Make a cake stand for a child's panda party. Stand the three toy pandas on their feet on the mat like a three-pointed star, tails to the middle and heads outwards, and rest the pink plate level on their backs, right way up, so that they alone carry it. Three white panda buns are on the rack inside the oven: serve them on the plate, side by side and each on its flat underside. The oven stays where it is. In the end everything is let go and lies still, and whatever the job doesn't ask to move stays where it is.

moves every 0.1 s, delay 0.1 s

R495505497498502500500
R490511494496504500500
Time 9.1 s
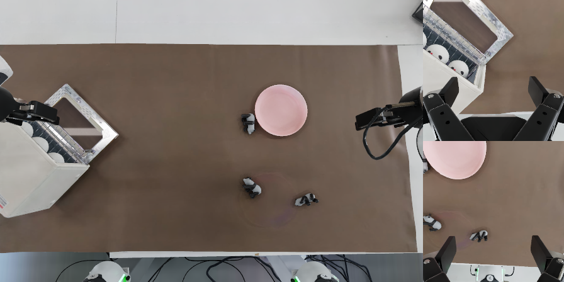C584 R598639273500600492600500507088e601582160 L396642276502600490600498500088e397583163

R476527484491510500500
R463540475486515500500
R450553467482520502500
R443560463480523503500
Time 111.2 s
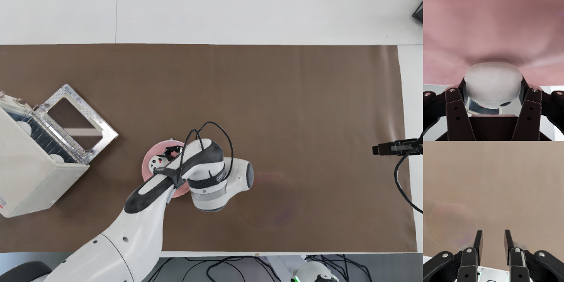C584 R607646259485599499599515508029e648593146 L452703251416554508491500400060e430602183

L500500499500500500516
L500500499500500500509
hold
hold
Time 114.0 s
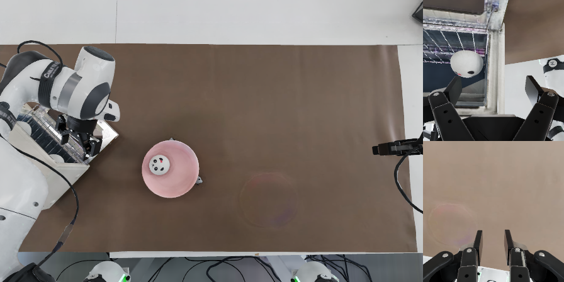C584 R607646259485599499599515508029e648593146 L385682260457560433585501447082e404605196

L470512514501485497500
L486514511500493498500
L497512509500497498500
L503507507
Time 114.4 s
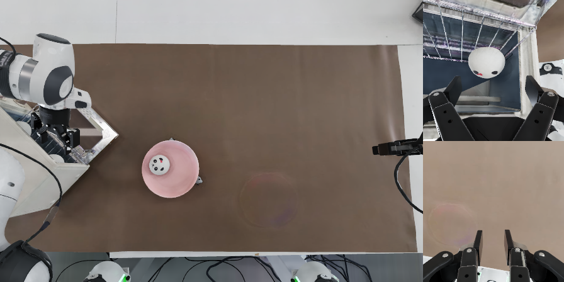C584 R607646259485599499599515508029e648593146 L375685262465560428590501457082e399609200

L505503506
L505500505
L505500505
L505500504
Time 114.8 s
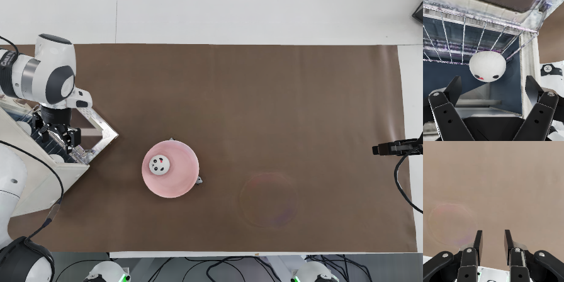C584 R607646259485599499599515508029e648593146 L376686262465561428590501457082e399610201

L505500503
L503501502
L501501502
hold
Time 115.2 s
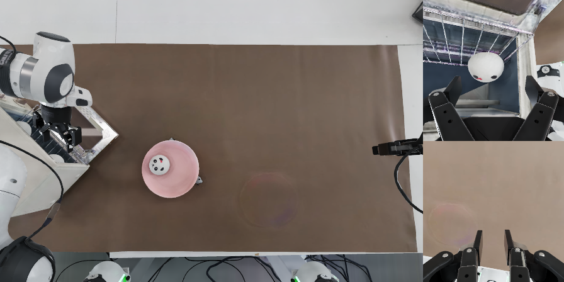C584 R607646259485599499599515508029e648593146 L377686263467562429591500458082e399610201

hold
hold
hold
hold
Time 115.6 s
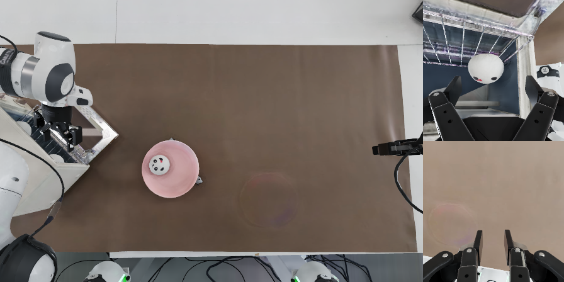C584 R607646259485599499599515508029e648593146 L377686264467562428591500458082e399611202

hold
hold
hold
L497501498498497501500
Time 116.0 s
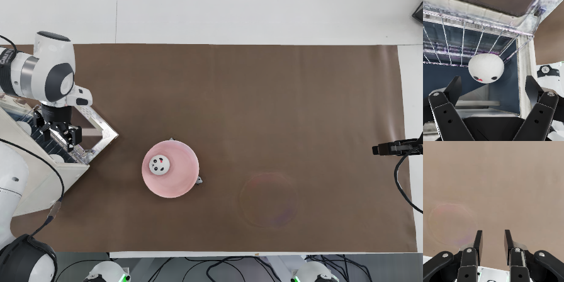C584 R607646259485599499599515508029e648593146 L377686264467562428591500458082e399611202

L494502497497495502500
L486507494493489503500
L479512493490483504500
L475517491489479504500
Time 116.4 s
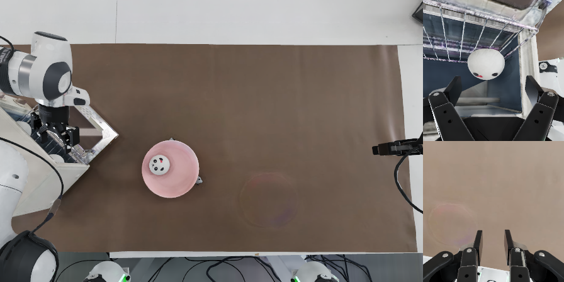C584 R607646259485599499599515508029e648593146 L374685261471556423593499464082e398615205

L473522492489478505500
L479521492492483504500
L488517493496489503500
L496512492499494503500
